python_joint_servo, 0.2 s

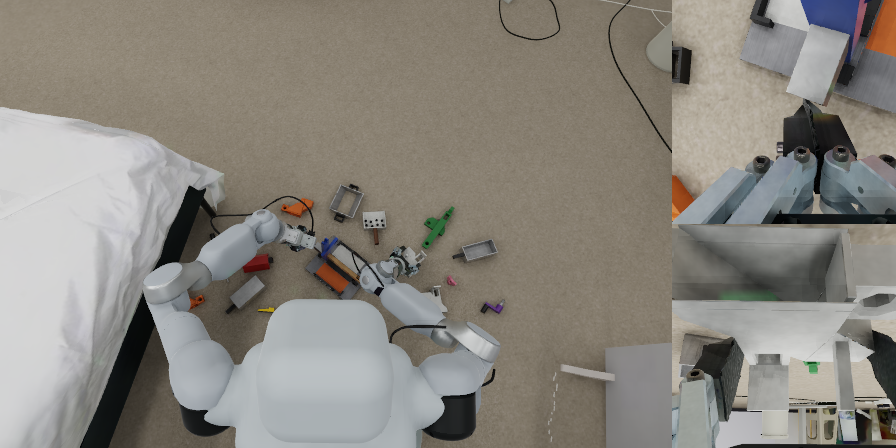R joints -42 64 -28 77 -102 -20 -75, 442 -292 56, 45 -54 -71, 77 64 -1, 69. L joints 12 -58 51 -64 3 -4 42, 479 70 73, 8 -49 -87, -92 30 -26, 0. Camera 43 -14 1495, 34 0 -94, 1 -100 0
right.servo_j([-0.735, 1.110, -0.497, 1.335, -1.779, -0.343, -1.312])
right.gripper.move(0.069)
left.servo_j([0.216, -1.010, 0.883, -1.125, 0.056, -0.069, 0.726])
left.gripper.move(0.000)

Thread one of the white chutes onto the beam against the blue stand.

right.servo_j([-0.739, 1.112, -0.484, 1.343, -1.787, -0.341, -1.312])
right.gripper.move(0.056)
